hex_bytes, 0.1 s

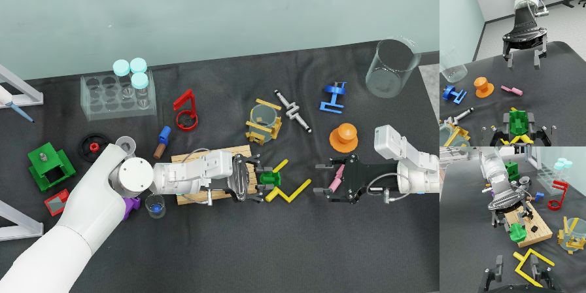R 194 940 392, -90 41 14, 16 2 99, 40. L 86 969 408, 94 31 13, 6 23 -97, 25. Camera 1083, 0 90 44, 100 0 0

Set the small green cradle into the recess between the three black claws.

8087F388F86785579D6F07FA83E7A57D6837789FFF
